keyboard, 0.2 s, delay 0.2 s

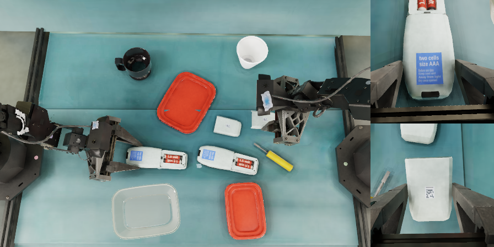R 197 777 245, -36 93 5, 7 -2 100, 44. L -123 814 160, 80 60 -9, -9 -2 -100, 52. Camera 835, 0 96 29, 100 0 0

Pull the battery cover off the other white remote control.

R> d4 f4 w2 x44 L> f1 x40
